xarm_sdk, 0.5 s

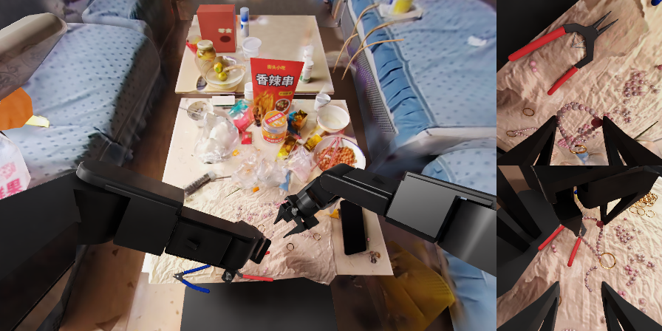R 380 -64 122, -39 61 -69, 84 55 1, 43. L 339 28 96, 9 -6 -99, 53 85 0, 48. Base. Camera 216 27 771, 50 1 -87, 0 -100 -1
right.set_servo_cartesian([380.1, -64.2, 122.4, 179.4, -46.5, 123.5])
right.set_gripper_position(366)
left.set_servo_cartesian([338.7, 27.6, 95.9, 179.9, 6.2, 147.7])
left.set_gripper_position(408)
base.move(0.0, 0.0, 0.0)

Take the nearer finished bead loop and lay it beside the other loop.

right.set_servo_cartesian([391.4, -31.2, 119.4, 179.9, -46.9, 139.0])
right.set_gripper_position(375)
left.set_servo_cartesian([337.5, 26.6, 95.6, 179.9, 6.2, 147.5])
left.set_gripper_position(315)
